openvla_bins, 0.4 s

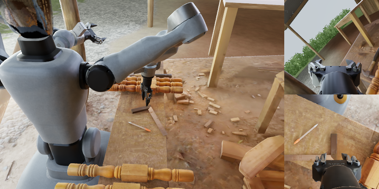R 18 43 1159, -7 81 58, -35 -57 75, 56. L -238 -369 1163, 44 -39 81, 61 79 5, 90. Camera 781, 0 -81 -59

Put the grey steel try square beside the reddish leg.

126 143 139 127 127 129 140 127 128 129 128 128 128 226
